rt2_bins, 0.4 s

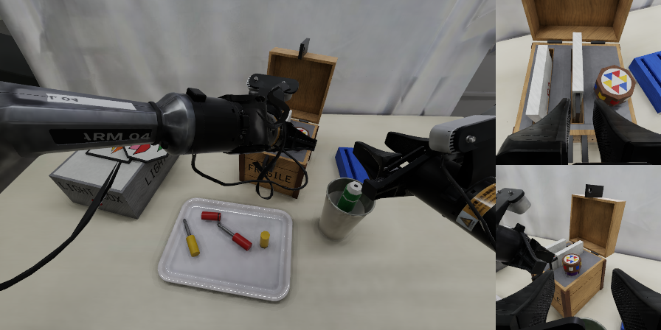R 289 -216 253, 90 37 -20, 38 -92 0, 53. L 405 -79 175, 71 -28 -64, -36 -93 0, 21. Camera 20 -22 492, 68 0 -73, 2 -100 1

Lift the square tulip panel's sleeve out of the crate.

0 128 128 128 128 128 128 115 151 121 109 127 128 130 203
